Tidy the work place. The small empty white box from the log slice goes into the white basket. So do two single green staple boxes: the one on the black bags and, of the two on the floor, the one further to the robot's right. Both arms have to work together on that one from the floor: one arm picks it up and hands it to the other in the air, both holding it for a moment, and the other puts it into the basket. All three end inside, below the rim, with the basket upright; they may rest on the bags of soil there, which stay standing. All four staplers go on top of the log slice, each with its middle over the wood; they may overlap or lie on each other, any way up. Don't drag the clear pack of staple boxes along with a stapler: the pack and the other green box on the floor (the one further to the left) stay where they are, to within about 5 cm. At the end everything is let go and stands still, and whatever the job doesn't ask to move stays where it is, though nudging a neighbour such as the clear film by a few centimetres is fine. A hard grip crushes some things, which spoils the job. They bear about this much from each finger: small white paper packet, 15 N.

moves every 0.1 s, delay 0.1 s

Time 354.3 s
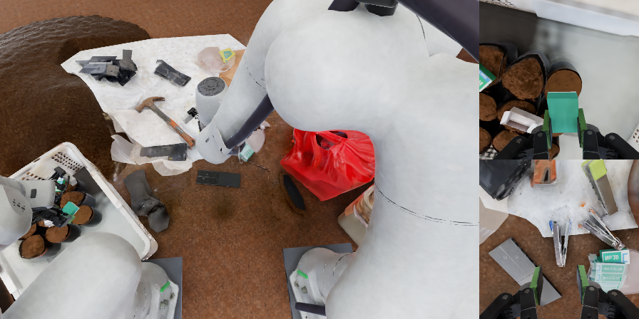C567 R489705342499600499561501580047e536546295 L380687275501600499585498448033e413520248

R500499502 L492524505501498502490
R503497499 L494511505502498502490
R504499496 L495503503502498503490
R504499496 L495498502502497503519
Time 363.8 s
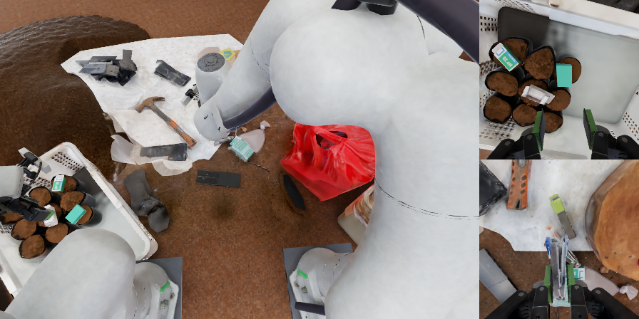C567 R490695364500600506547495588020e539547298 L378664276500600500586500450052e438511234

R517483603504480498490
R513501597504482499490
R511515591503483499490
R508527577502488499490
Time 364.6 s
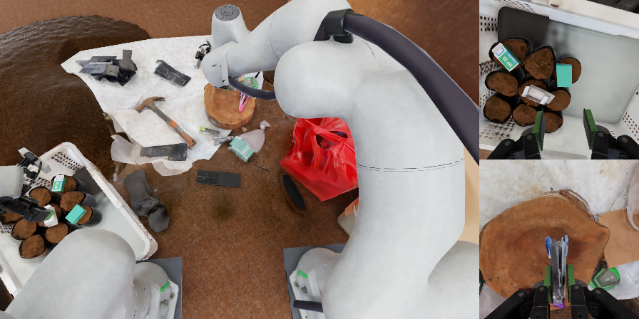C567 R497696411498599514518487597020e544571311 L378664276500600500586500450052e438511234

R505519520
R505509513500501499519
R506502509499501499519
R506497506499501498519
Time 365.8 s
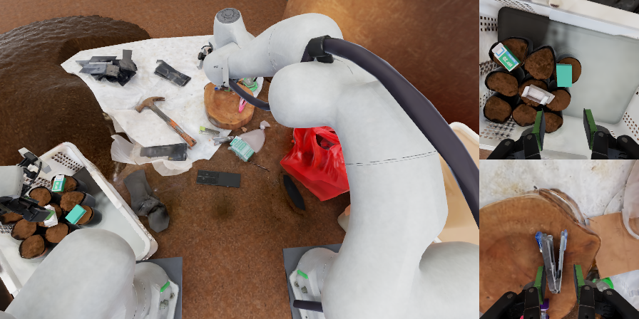C567 R498702417499599513517487598039e545582313 L378664276500600500586500450052e438511234

R498500499
R498499499
R499487497
R500475495
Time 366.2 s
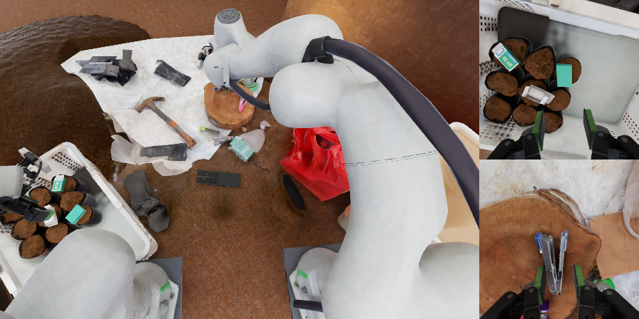C567 R498702417498599513518487598039e545582313 L378664276500600500586500450052e438511234

R497460485
R494448472
R487457448498498498500
R481470427497497497500
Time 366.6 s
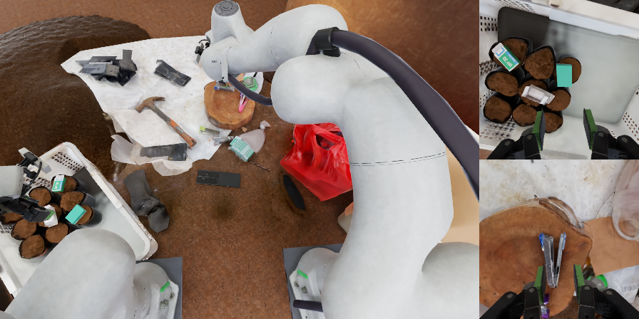C567 R495694416497599515518486597039e545577312 L378664276500600500586500450052e438511234

R476492409496496497500
R472509399497496497500
R474527400497496497500
R477538406498496497500
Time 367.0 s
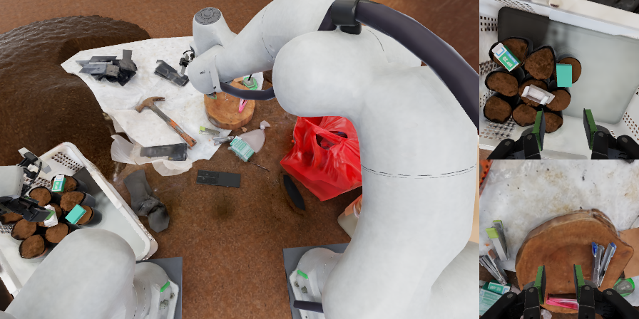C567 R483692394499599510514490598039e541563307 L378664276500600500586500450052e438511234

R487539426499497497500
R494536443500498498500
R502521468
R508509487
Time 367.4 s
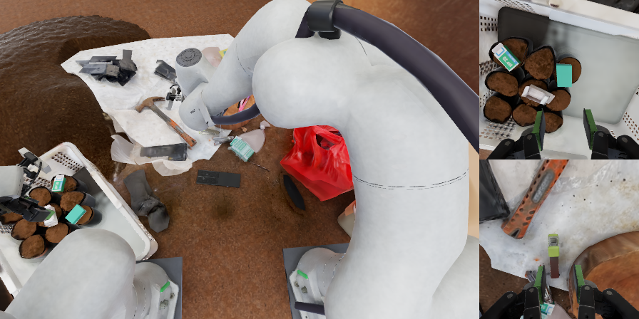C567 R475705370501600507510493599039e534561304 L378664276500600500586500450052e438511234

R511500498
R512496502
R511496501
R509496500
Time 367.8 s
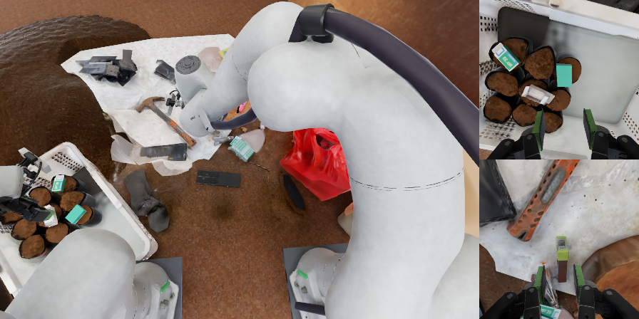C567 R475707369501600507510493599039e533562304 L378664276500600500586500450052e438511234

R509496498
R507495496
R504495496
R501495497
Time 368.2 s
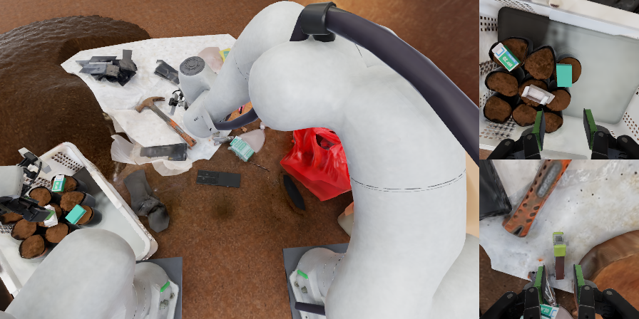C567 R477706369500600508510492599039e533561303 L378664276500600500586500450052e438511234

R499497498
hold
hold
R500503501
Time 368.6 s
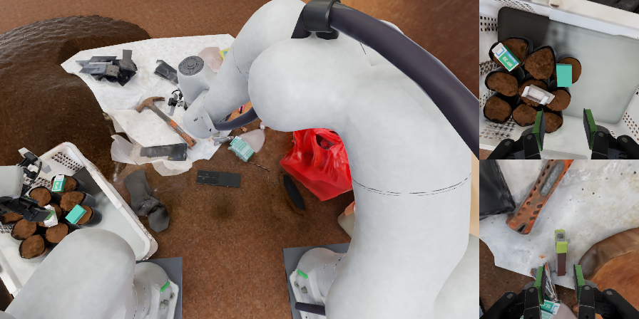C567 R477705368501600509510491599039e533559302 L378664276500600500586500450052e438511234

R500503501
R499503501
R499503501
R499503501
R499503501
R499502501
R498502501
R498502501
R498501502
R498501502
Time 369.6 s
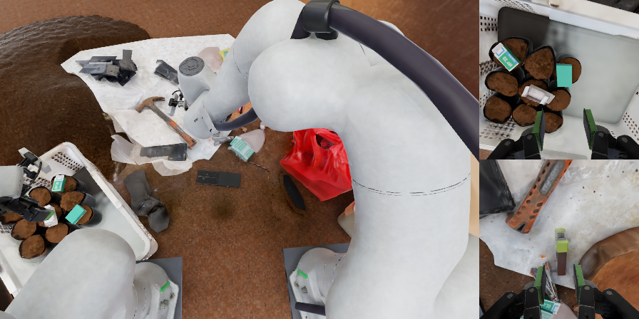C567 R477706368501600509510491599039e533559302 L378664276500600500586500450052e438511234

R498500502
R498500502
R498500502
hold
hold
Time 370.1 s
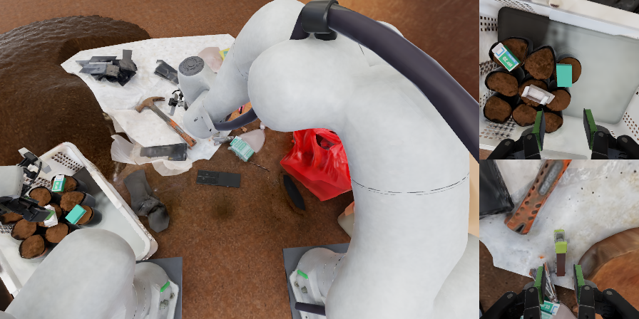C567 R477706369501600509510491599039e533560302 L378664276500600500586500450052e438511234

hold
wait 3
R500509500
R500518501
R500530502
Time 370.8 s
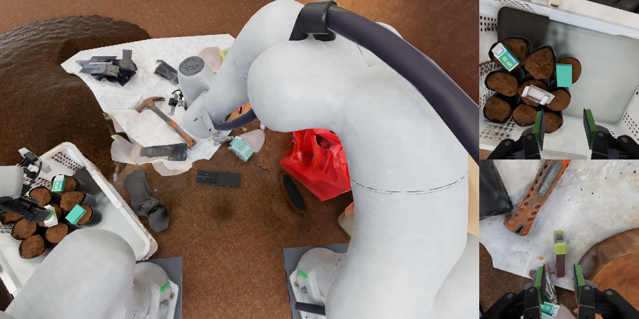C567 R477707369501600508511492599039e533562303 L378664276500600500586500450052e438511234

R500538504
R499538506
R499535508
R499525509503498500500
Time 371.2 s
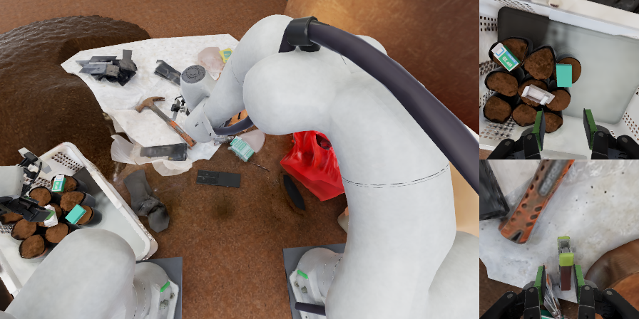C567 R477716368501600506511494599039e532568305 L378664276500600500586500450052e438511234

R499516509503498500500
R500507508503498499500
R500501506503498499500
R501499505503498499500
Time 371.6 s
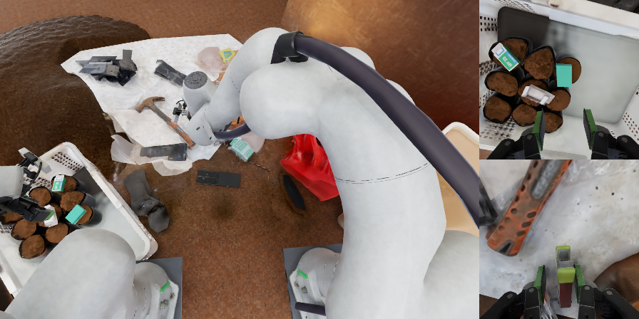C567 R477722369500600506512494599039e531573306 L378664276500600500586500450052e438511234

R501498504503498499500
R502499504503498499500
R502499504502498499500
R502499503502498499462
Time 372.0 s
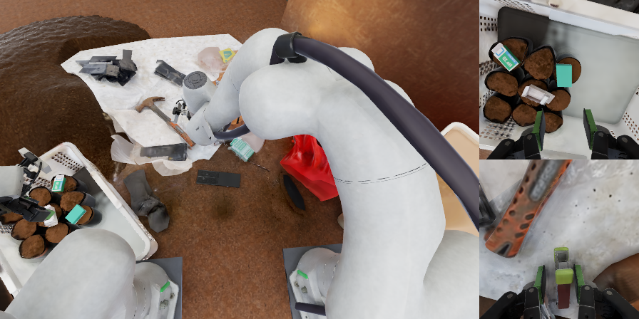C567 R476721369500600507511493599039e531573306 L378664276500600500586500450052e438511234

R501499502501499499462
R501499501501499499464
R501499500501500499479
R501499500500500500483
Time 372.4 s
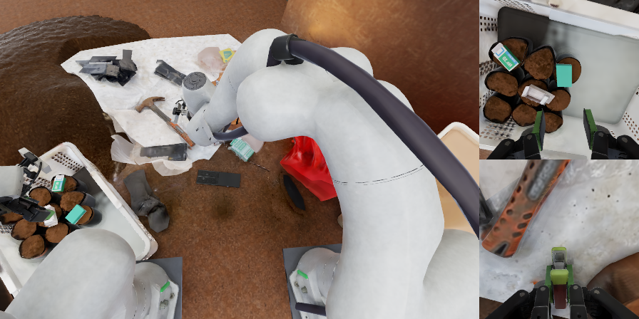C567 R477722370501600508510492599018e530573306 L378664276500600500586500450052e438511234

R501499500500500500483
R501494500500500500483
R501489500
R501475499
R501462499
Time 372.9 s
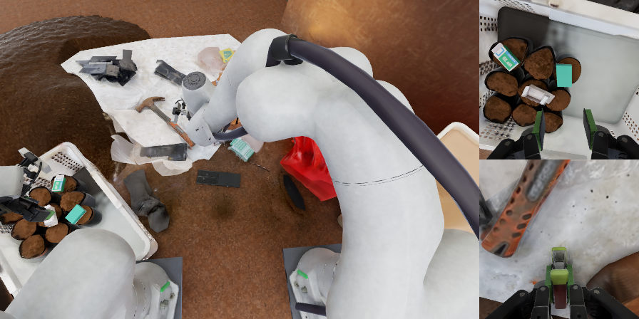C567 R476721371501600509510491599018e530572305 L378664276500600500586500450052e438511234

R503452496
R505447491
R506459487497500499490
R506474484496501499490
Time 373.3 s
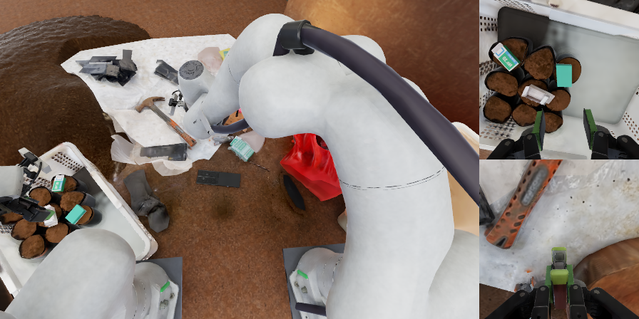C567 R475708374500599512509488599018e531565304 L378664276500600500586500450052e438511234

R507488484496501499490
R506497485496501500490
R505500487496501500490
R504499489496501500490
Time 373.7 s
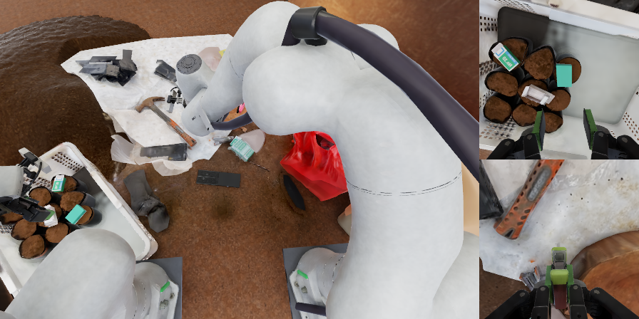C567 R476705372501599512509488599018e532561302 L378664276500600500586500450052e438511234

R503497492497501501490
R502496495
R501495497
R501496498
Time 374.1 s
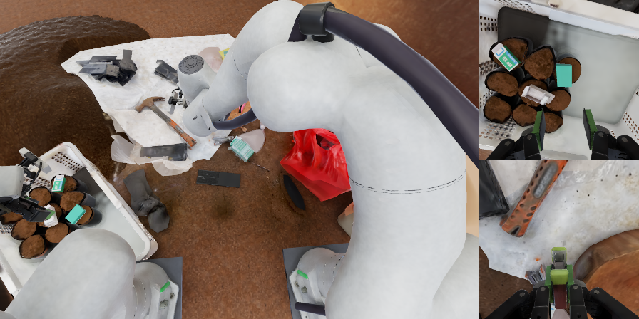C567 R477706370501600509510491599018e533561303 L378664276500600500586500450052e438511234

R500498499
hold
hold
R499502500
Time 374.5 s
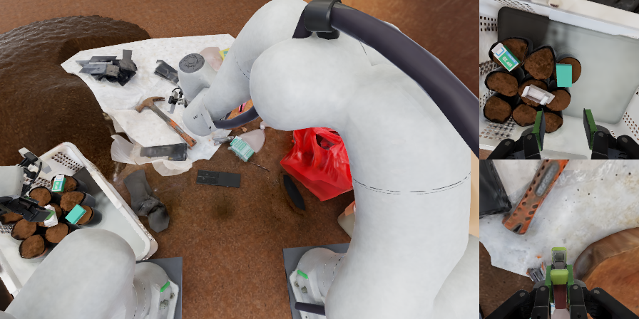C567 R477704370501600509510491599018e534560303 L378664276500600500586500450052e438511234

hold
hold
hold
hold
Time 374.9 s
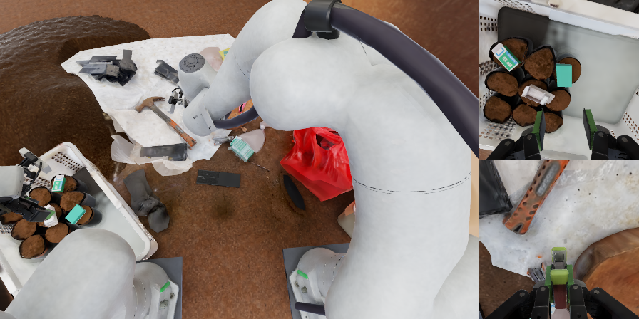C567 R477705370501600508510492599018e534559303 L378664276500600500586500450052e438511234

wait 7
R502492508501501500490
R506483514
R513470528502503501490
R520457540503504501490
R526458549503505501490
R528464551503505501490
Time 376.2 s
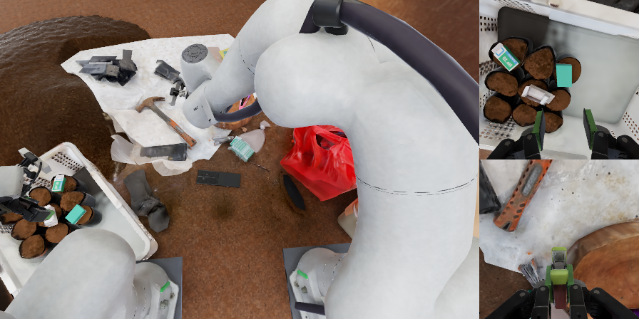C567 R479698377499599510512490599018e536558303 L378664276500600500586500450052e438511234

R527482551502505501490
R525499550502504502490
R520517545501503502490
R515530541
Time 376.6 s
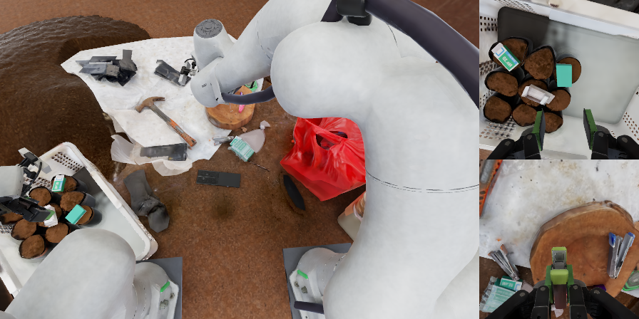C567 R488691391499599514517487598018e540557304 L378664276500600500586500450052e438511234

R510535533
R506533528
R502526522
R501518517
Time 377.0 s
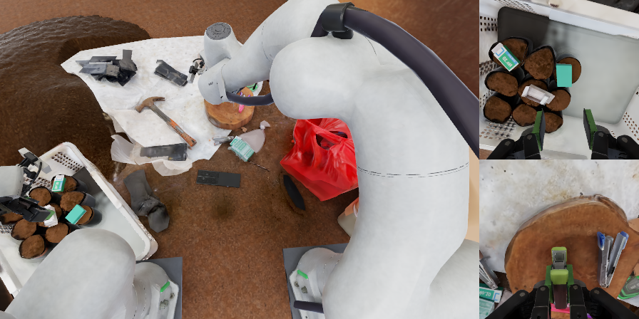C567 R492700398498599513518487598018e542566309 L378664276500600500586500450052e438511234

R501510514500500500525
R501504511500500500525
R501500509500500500525
R501499507500501500515
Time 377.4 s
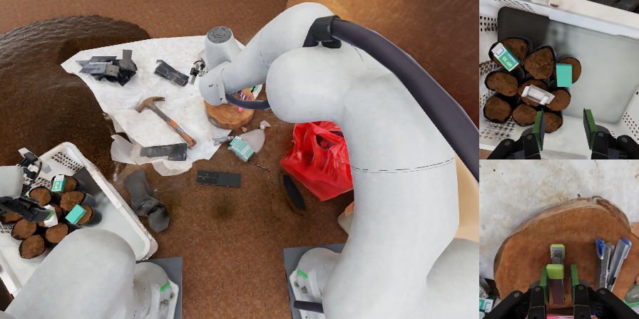C567 R492704401498599513518487598033e542571310 L378664276500600500586500450052e438511234

R501500506
R502501505
R501501504
R501502503
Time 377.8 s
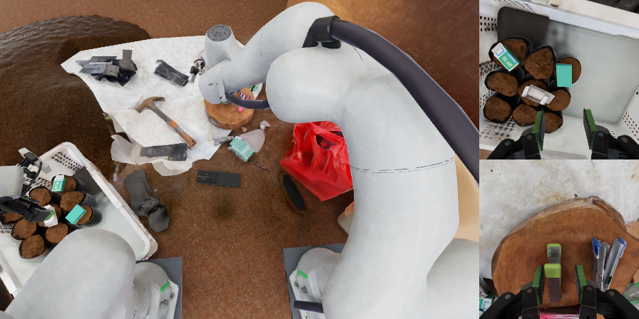C567 R492703401499599514518487598042e542571310 L378664276500600500586500450052e438511234

R500502502
hold
hold
hold
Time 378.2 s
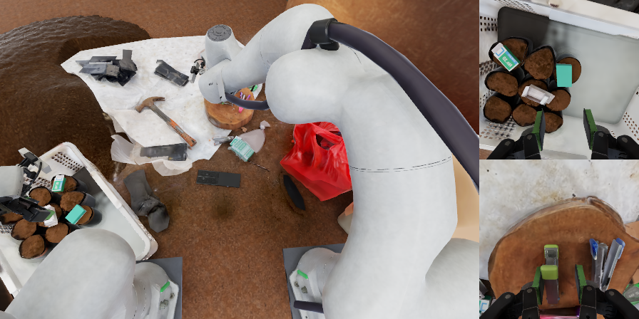C567 R492704402499599514518487597042e542572310 L378664276500600500586500450052e438511234

hold
hold
R501486497
R501473494
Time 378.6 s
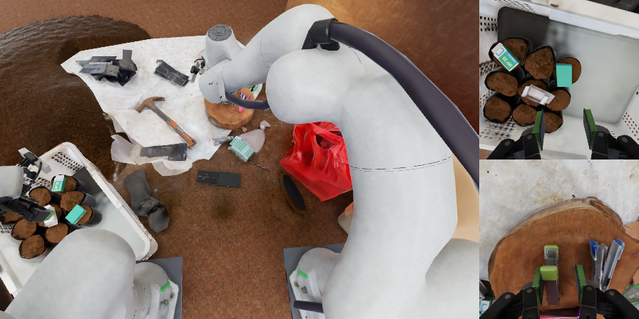C567 R492704402498599513519487597042e542572310 L378664276500600500586500450052e438511234

R502458483499496499500
R504447469498493498500
R507461440495486497500
R511479415493481496500
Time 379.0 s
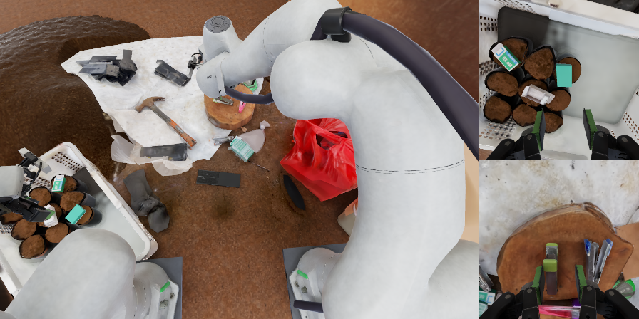C567 R490696401497599513515488598042e543567309 L378664276500600500586500450052e438511234

R514508397492476495500
R515529392492473496500
R514537407494476497500
R513538425495480498500
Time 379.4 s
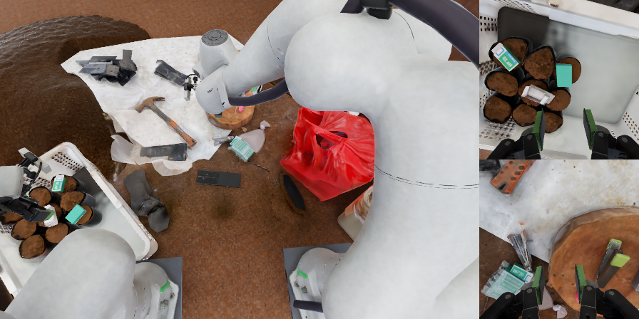C567 R490698375499600503493497600042e544555305 L378664276500600500586500450052e438511234

R511522455498487499500
R508509478501492500500
R505500492503495500500
R505497497503497500500
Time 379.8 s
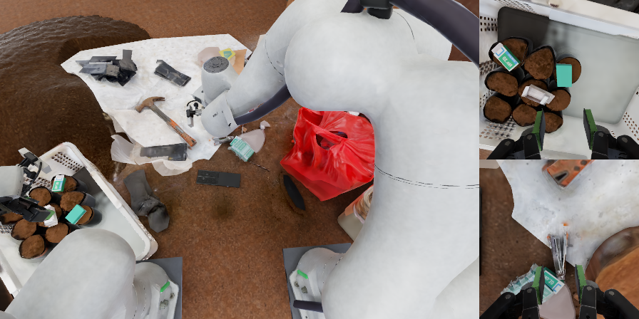C567 R492706361500600497481503598042e544555305 L378664276500600500586500450052e438511234

R505497497503497500500
R505497497503497500500
R506497496
R507497497
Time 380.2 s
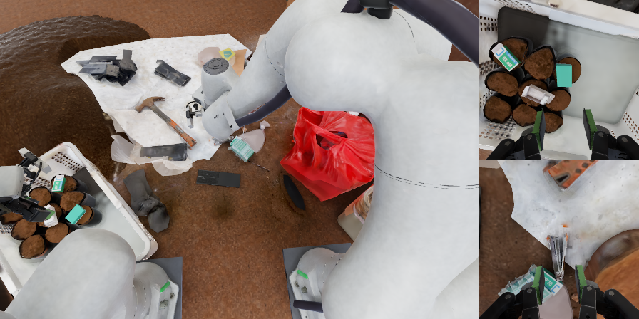C567 R492707361499600499478501598042e544555305 L378664276500600500586500450052e438511234

R506496498
R504495500
R501496500
hold
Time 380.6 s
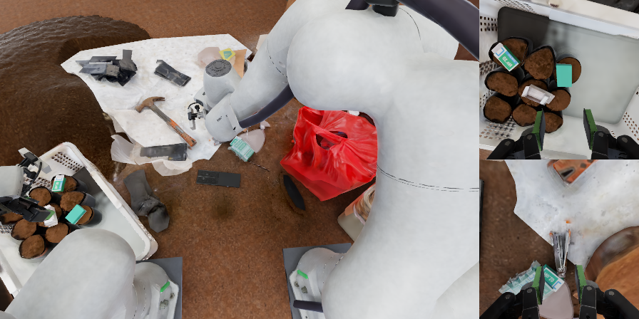C567 R493706360500600500477500597042e545554304 L378664276500600500586500450052e438511234

hold
R499502500
R499503500
R499503500
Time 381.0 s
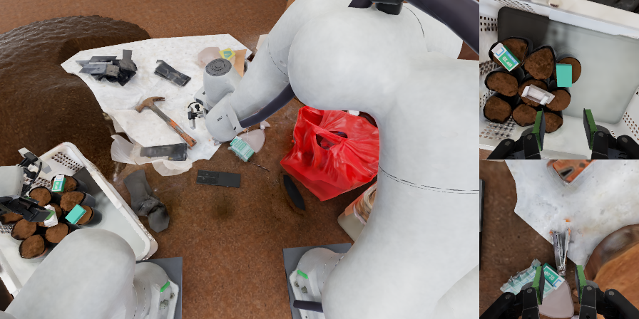C567 R493705360500600500478500598042e545553304 L378664276500600500586500450052e438511234

R499503500
R498502501
R498502501
R498502501
R498502501
R498502501
R498502501
R499502501
R499502501
R499502501
R499502501
R499502502
R499501502
R499501503
R500500502
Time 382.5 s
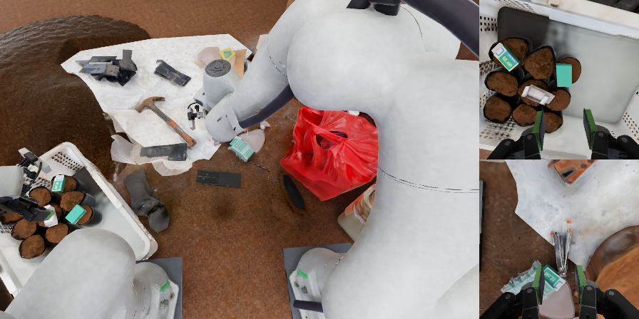C567 R493706360500600500478500598042e545553304 L378664276500600500586500450052e438511234

hold
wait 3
R500509500
R499519500
R498530500500501500500
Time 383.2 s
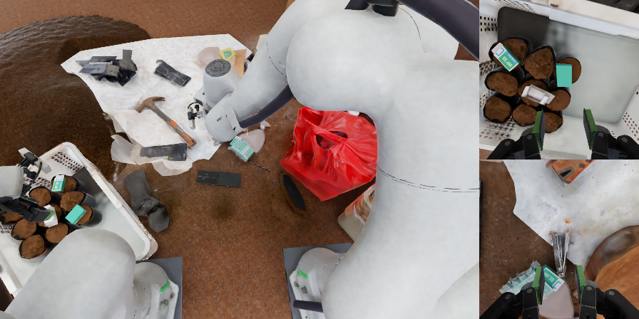C567 R493706360500600500478500598042e544555304 L378664276500600500586500450052e438511234

R497539501
R496539502
R496535503
R496525504
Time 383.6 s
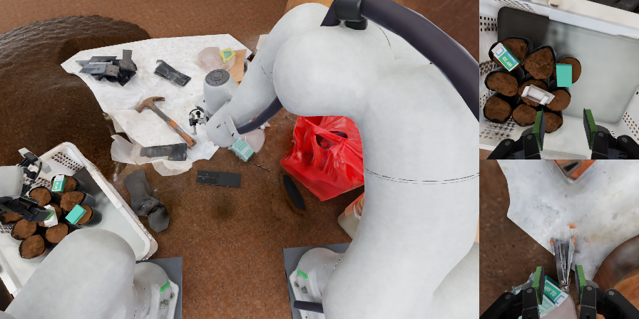C567 R494716359501600499479501598042e542561307 L378664276500600500586500450052e438511234

R496515505
R500500500500500500500
R500500500
R500498499
